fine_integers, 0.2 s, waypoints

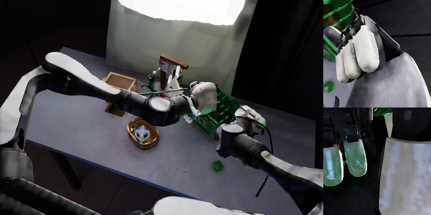R 435 -200 121, 25 59 -77, -84 52 12, 34, tips 30 103 77, 34 46 83, 26 77 6, 42 73 -5, 58 70 -17. L 470 -54 168, 35 29 -89, 65 -76 1, 34, tips 18 -98 73, 21 -43 87, 10 -74 11, 26 -74 1, 43 -74 -10. Camera -126 -221 880, 57 27 -77, 41 -91 0
43455,-19955,12054,-11866,22453,5779,3413,3004,10280,7739,3424,4567,8308,2580,7665,633,4246,7308,-530,5805,7040,-1695,46992,-5398,16781,-27361,-10077,-6598,3360,1806,-9843,7316,2096,-4328,8706,1048,-7378,1087,2639,-7394,86,4274,-7375,-973

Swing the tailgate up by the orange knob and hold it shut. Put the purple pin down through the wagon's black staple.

42985,-21759,14425,-11642,22380,5764,4046,3008,10227,7731,3427,4595,8298,2580,7665,633,4249,7309,-527,5806,7041,-1694,41689,-245,19271,-28063,-11935,-3743,3975,1812,-9800,7307,2099,-4371,8692,1048,-7378,1087,2638,-7394,84,4274,-7375,-974
